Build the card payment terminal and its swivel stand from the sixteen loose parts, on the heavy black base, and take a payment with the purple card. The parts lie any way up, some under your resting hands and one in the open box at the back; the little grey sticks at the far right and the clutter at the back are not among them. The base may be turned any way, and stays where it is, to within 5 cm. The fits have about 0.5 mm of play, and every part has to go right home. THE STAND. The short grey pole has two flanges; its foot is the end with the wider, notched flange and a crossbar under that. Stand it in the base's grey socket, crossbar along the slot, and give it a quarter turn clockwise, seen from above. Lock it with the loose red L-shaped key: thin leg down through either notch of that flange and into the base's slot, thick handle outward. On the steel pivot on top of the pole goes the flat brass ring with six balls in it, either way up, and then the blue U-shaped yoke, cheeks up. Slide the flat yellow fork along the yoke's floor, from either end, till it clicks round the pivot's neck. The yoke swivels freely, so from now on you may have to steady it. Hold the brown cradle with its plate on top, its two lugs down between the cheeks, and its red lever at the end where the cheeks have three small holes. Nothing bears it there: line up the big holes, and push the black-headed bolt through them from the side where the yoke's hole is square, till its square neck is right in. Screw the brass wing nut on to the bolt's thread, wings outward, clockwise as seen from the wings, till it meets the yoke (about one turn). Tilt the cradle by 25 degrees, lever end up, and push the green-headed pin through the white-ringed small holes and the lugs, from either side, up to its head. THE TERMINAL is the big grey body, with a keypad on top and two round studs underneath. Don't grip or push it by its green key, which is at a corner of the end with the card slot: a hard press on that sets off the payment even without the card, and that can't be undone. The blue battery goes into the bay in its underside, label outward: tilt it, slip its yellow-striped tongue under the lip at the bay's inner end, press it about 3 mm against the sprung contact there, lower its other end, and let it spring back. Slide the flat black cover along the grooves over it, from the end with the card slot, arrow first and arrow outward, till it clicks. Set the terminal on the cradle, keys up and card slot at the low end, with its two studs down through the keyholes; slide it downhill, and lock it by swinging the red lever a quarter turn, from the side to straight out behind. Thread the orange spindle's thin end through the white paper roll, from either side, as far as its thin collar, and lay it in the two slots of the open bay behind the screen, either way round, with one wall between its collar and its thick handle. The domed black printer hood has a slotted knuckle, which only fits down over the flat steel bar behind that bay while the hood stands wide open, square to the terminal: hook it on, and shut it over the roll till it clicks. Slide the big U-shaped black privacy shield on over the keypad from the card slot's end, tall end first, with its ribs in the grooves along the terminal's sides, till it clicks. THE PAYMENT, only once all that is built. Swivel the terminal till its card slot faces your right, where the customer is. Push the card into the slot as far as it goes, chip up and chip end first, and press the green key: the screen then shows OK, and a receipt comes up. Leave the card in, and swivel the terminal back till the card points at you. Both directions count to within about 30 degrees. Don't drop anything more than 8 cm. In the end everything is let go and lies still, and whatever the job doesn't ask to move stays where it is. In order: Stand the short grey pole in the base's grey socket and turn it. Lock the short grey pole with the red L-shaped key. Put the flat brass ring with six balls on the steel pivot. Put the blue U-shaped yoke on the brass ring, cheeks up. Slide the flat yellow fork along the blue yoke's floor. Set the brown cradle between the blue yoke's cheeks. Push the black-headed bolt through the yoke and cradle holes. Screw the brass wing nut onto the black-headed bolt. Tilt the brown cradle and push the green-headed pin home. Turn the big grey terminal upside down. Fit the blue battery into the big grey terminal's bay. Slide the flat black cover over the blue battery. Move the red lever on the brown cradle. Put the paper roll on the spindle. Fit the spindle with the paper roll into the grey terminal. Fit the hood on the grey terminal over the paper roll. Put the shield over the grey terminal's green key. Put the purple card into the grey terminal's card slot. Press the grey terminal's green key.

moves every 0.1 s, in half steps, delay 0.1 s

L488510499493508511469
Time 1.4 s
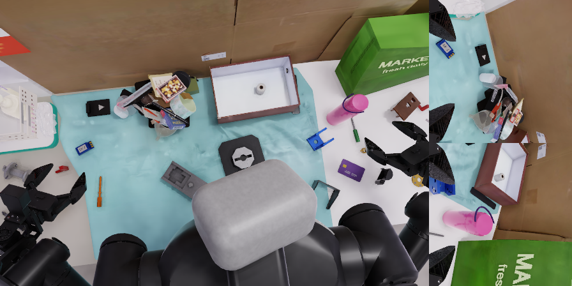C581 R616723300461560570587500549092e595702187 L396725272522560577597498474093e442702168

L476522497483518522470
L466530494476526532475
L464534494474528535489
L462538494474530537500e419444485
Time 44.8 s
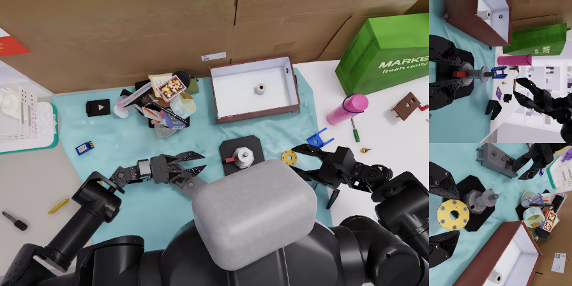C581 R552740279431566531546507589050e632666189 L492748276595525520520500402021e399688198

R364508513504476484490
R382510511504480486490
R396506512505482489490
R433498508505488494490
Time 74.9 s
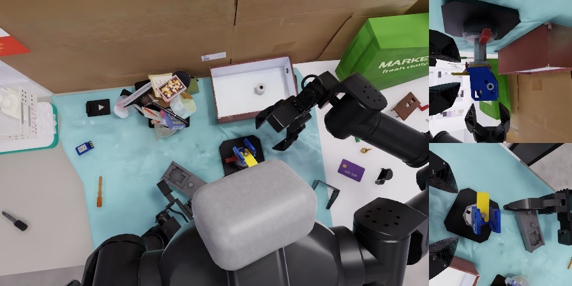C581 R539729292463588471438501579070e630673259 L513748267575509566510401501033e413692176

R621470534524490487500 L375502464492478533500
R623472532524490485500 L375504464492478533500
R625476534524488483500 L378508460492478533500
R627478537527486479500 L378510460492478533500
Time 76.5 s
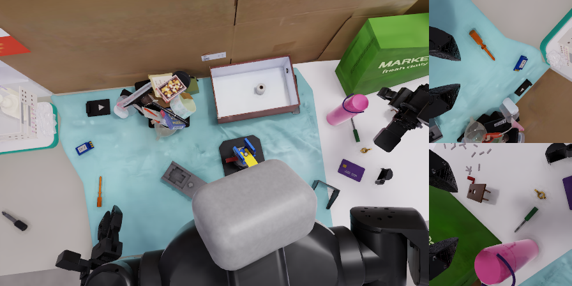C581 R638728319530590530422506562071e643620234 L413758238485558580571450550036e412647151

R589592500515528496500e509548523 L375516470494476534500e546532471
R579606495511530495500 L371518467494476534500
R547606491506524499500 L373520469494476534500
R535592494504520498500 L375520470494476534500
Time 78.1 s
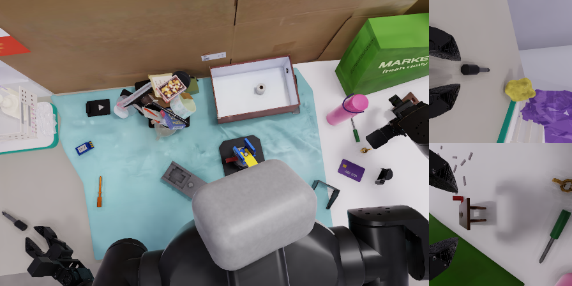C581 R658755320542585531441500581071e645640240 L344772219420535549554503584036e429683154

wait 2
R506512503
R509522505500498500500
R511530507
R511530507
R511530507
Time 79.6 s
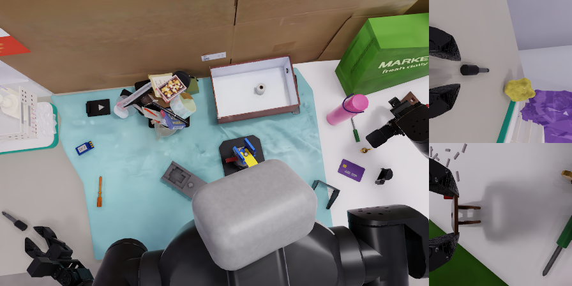C581 R662763322542585532440500580056e645647241 L344771219420535549554503584036e429683154

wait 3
L487506509
L472510515
L461510522
L459510522500498500500
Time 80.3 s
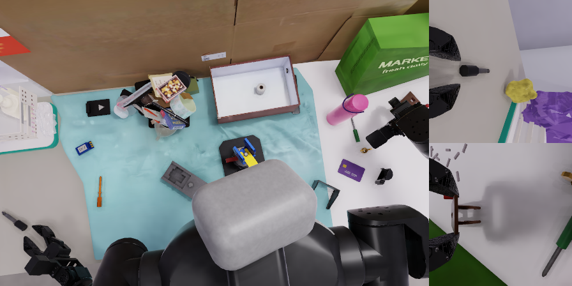C581 R662763322542585532440500580056e645647241 L341773220421535549554503584036e428684156

L462510520
L461508522
L474504513500498502463
L489500507500498502463
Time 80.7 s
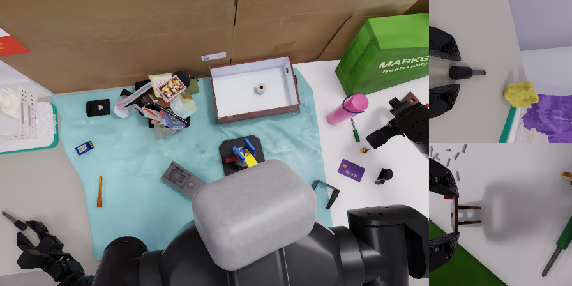C581 R662763322542585532440500580056e645647241 L334775223420536548553503585032e425687160

L500500504500500500473
L500500502500500500478
L500500502500500500478
L500500502500500500478
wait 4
R498466498 L506466503500502500490
R497432494 L512432503500504500490
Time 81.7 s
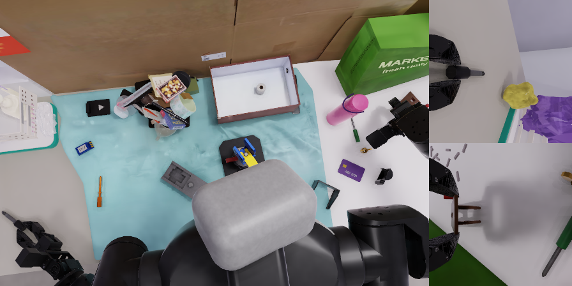C581 R661763321541586531440500580056e645645241 L333775224420536548552503585022e425687160

R479414469506490499490 L555430514502520500490
R456418441510482497490 L600452526502536500490
R438440406506476499490 L626474524502540498490e535462458
R435446400506476499490 L626480521502540498490e541470462
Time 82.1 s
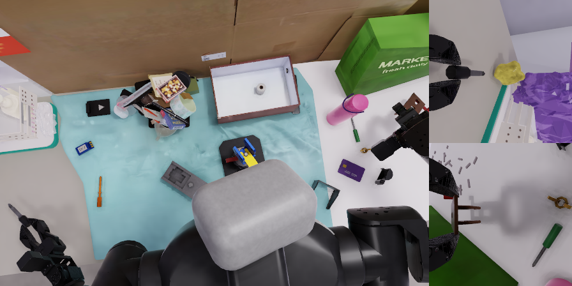C581 R655749312539584538433497574056e644627237 L347763229429535562566503575022e424676152

R432446406508476499490 L605480516504532498490
R424450409508474499490e468420496 L587482514502528500490
R417452414508470499490e471440511 L583486516502526500490
R413456416508470499490 L579486515502524500490
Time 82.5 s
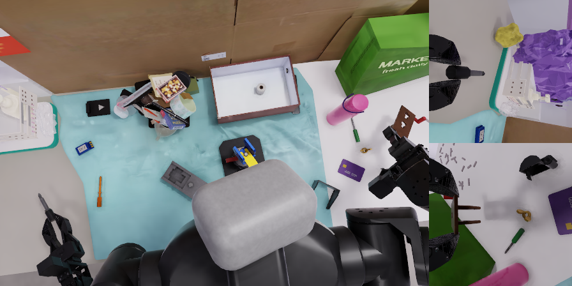C581 R640738294531580551420493560056e639610234 L368760234446534577582501557022e429671147

R406460421510470499490 L592484519502528498490
R404462423508470499490 L608480522502534498490e520482484
R402468424508468499490 L596482519502530498490e522486486
R401468432510468497490 L571484512502522500490
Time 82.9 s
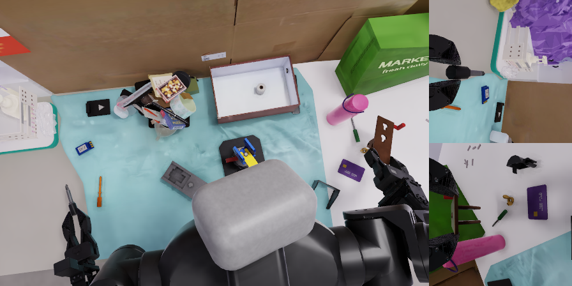C581 R620729280518576563408490538056e638608236 L387757238464533587593500538022e431668145

R398468442512466497490 L577484517504526500490
R393468451514464500490e520546486 L592482521504530498490
R389472463514462500490e519548494 L598482521502532498490
R387476469512462499490 L598480521502532500490
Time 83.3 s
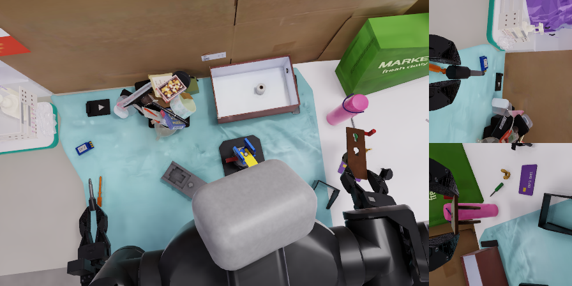C581 R598722268502570572401490513056e642616233 L404754242482532593598499519022e432666144

R404478481512470499490 L587482518502528500490e509492495
R418480493512476501490 L575484517502524498490e513496493
R426484500512478501490 L582482519504526498490
R423486501512476499490 L602478524504534500490
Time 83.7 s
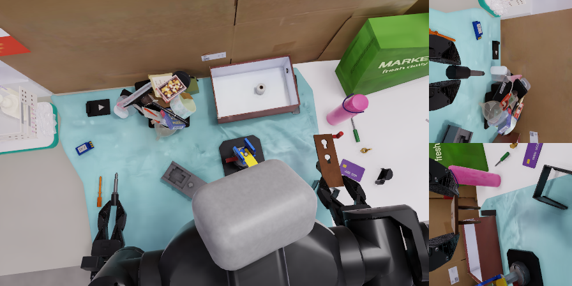C581 R579719263487565575401491491056e644624232 L422751246501531595600499499022e432664143

R403484507514470500490 L600480524502532498490
R382482515516464502490 L584482520502528498490
R370484529518464504490 L581484517502526498490e498502502
R373488540518464502490e505586513 L585484518502528498490e500504502
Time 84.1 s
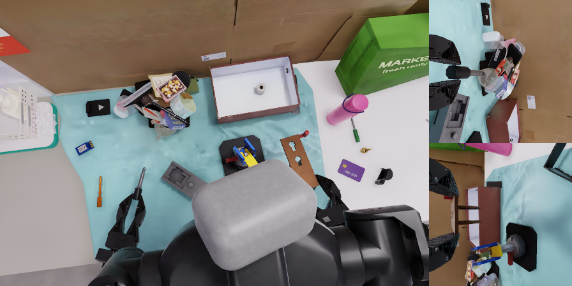C581 R559718263471560574406494468056e646634231 L441748250522529593597498477022e429664144

R377494558518466502490 L594478525504530500490
R381500571518468504490 L605476528506534501490
R399498573518474504490 L592476523504530498490
R418494569518478504490 L574480519504524498490
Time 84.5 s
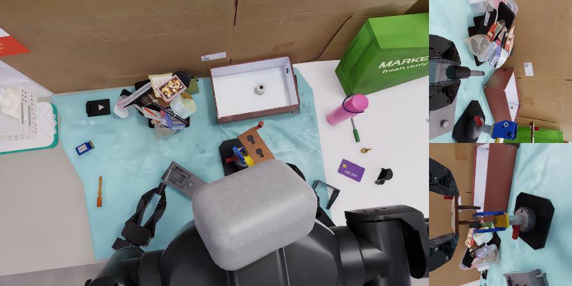C581 R535721271453555569416497446056e645652234 L460745254542528587590499457022e427665146

R457492545512488501490 L584480520504528498490e491520511
R487488529508498501490 L604478524504534498490
R498492514 L617472532504538498490
R499492510 L625470532504540496490
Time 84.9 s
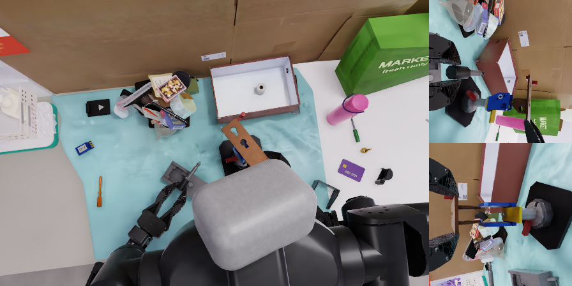C581 R528721277448552568420499440056e643660237 L478743258559527576579499439022e424670149

R499492510 L613468529506536497490
R499492510 L596472523506530497490e498552532
R499494508 L555482514504518498490e506532515
R500496504 L519488508
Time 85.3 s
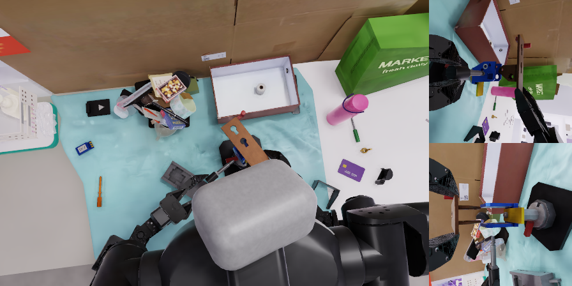C581 R528721278448551568420499440056e643660237 L498739263576525561563500422022e421678156

L502496502
hold
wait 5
R500506496
R501512492
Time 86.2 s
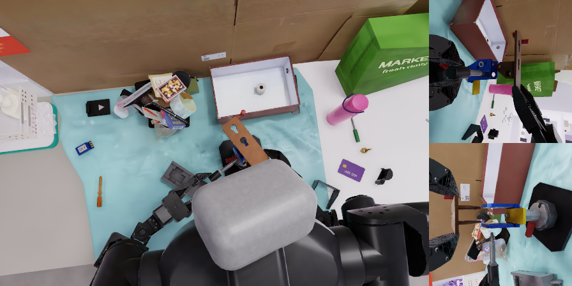C581 R527720278448550569420499440056e643660237 L499738263576524560562501421022e422679156

R503514490
R503510492
R500506496
R500506496
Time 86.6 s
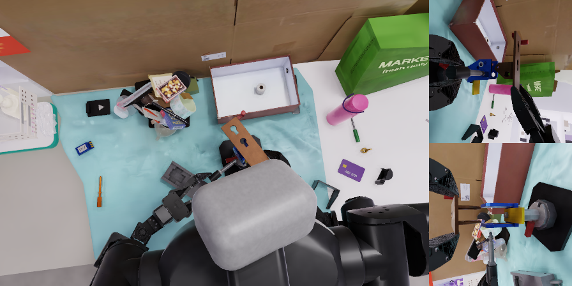C581 R527721277448550569420499440056e643660237 L499738263576524560562501421022e422679156

R500506496
R502506496
R502506498
R500504498
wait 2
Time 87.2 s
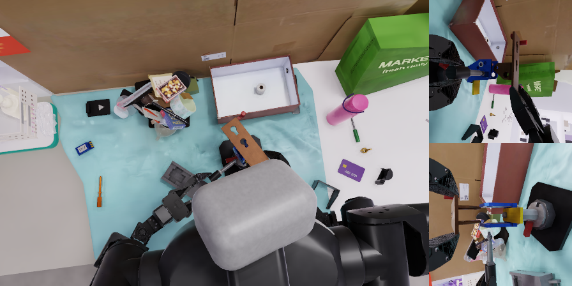C581 R528722277448550569420500440056e643661237 L499738263576524560562501421022e422679156

R500504500
R500506500
R500508500
R500506500
R500506500
R500506500
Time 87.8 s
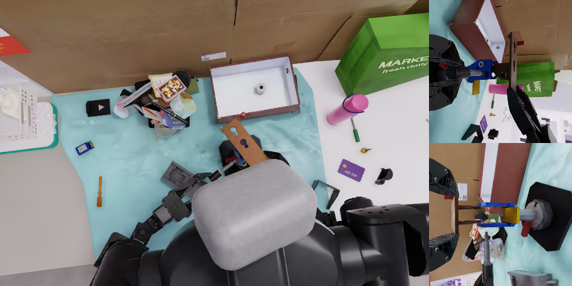C581 R528723277448551569420500440056e643661237 L499738263576524560562501421022e422679156

R498506500
R498508500
R500508502
R500506502
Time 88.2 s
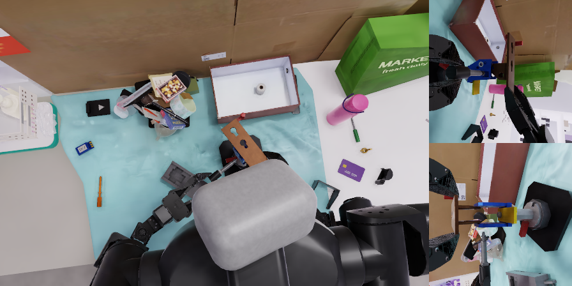C581 R528725277448551569420500440056e643662237 L499738263576524560562501421022e422679156

R500504500
R498506500
R498508500
R500506502
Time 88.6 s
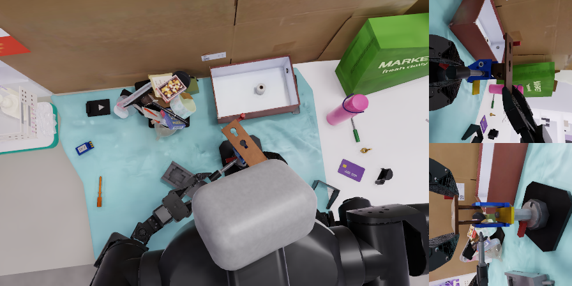C581 R528726277448551569420500440056e643663237 L499738263576524560562501421022e422679156

R500504502
R500506500
R500506500
R500508500
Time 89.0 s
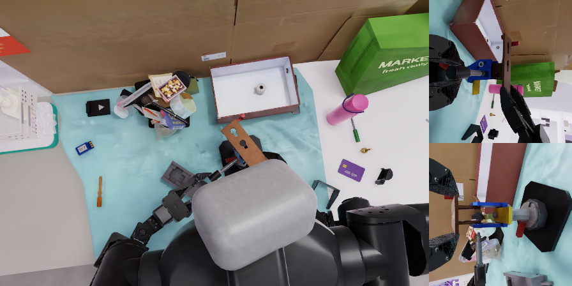C581 R528727277448551569420499440056e642664237 L499738263576524560562501421022e422679156

R498508502
R498506502
R500506500
R500506500
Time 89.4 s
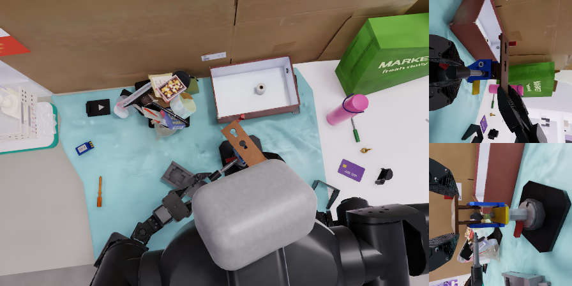C581 R528729277448551569420499440056e642665237 L499738263576524560562501421022e422679156

R500508500
R500506502
R500506502
R498506500
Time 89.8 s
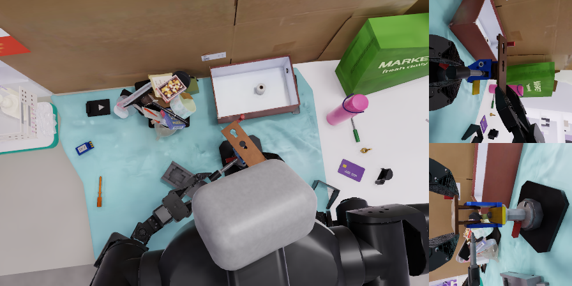C581 R528730277448551569420499440056e642665237 L499738263576524560562501421022e422679156

R498506500
R500506500
R500506502
R500506502
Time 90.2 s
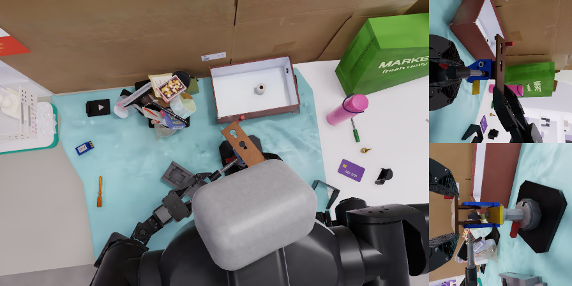C581 R528732277448551569420499440056e642666237 L499738263576524560562501421022e422679156

R500506502
R500506500
R500508500
R500508500
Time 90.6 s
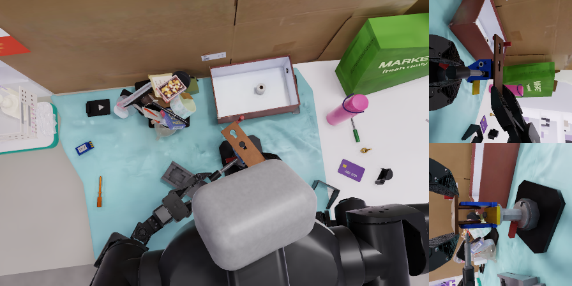C581 R528733277448551569420499440056e641667237 L499738263576524560562501421022e422679156

R498506502
R498502502
hold
hold
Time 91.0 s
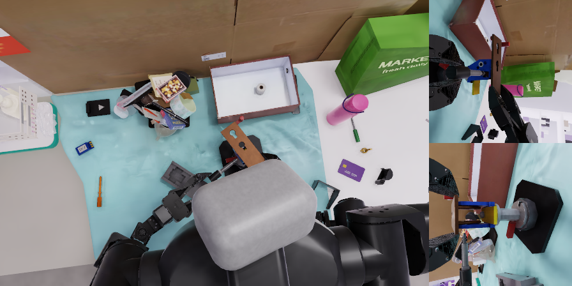C581 R528734277448551569420499440056e641668237 L499738263576524560562501421022e421680156

hold
L506498505498502502490
L511496507497506506490
L509496507500504504490
L504496502
L502502500
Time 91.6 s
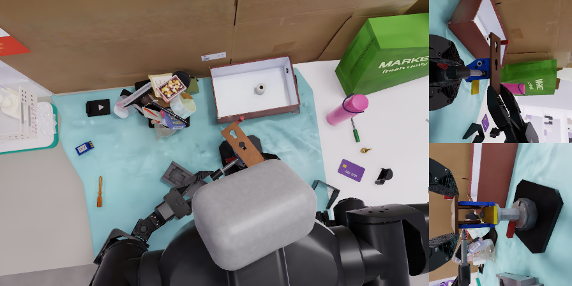C581 R528734277448551569420499440056e641668237 L501737264577526558560501420022e421680157

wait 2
L502502502
L504502502
L506500505
L506500505
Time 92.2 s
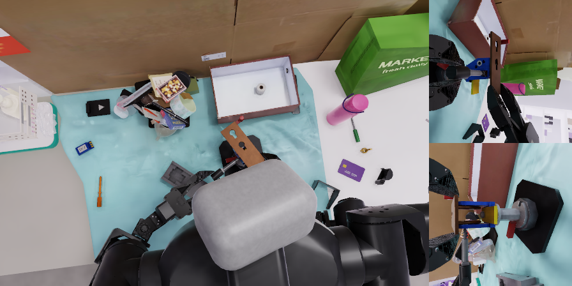C581 R528734277448550569420499440056e641668237 L501737265577526558560501420022e421680157

L506498505
L506498505
L507498505
L506500503
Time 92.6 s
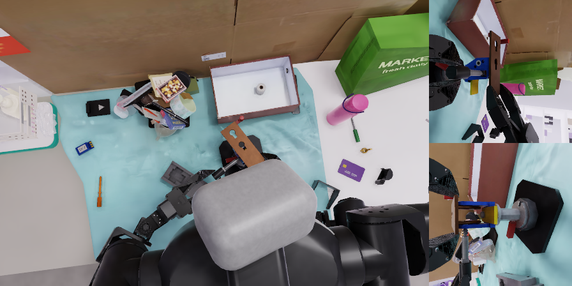C581 R528734277448550569420499440056e641668237 L502737266577527558560501420022e421681157

L506500503
L506500505
L506500505
L504498504
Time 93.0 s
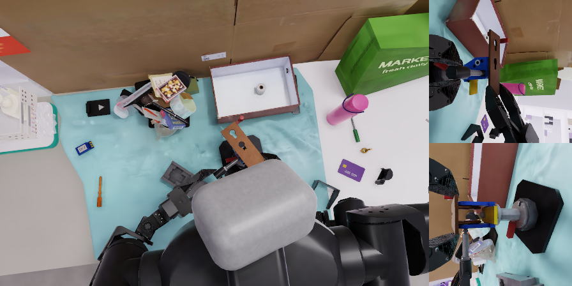C581 R528734277448550569420499440056e641668237 L503737266577527558560501420022e422682158

L506498505
L506500505
L507498505
L506500505
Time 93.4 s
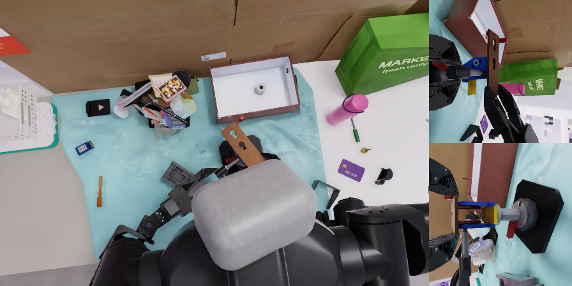C581 R528734277448550569420499440056e641668237 L504737267577526558560501420022e422683158

L506498505
L506500505
L506500505
L504500502
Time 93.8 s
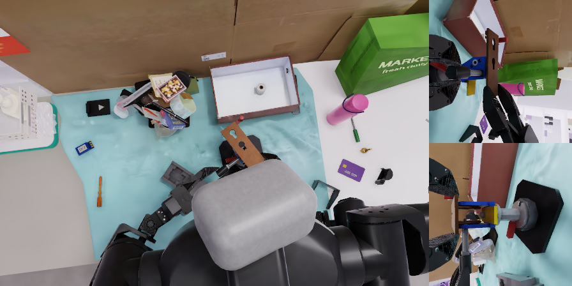C581 R528734277448550569420499440056e641668237 L505737268577526558560501420022e423684159

L506500505
L506500505
L507498505
L506498503
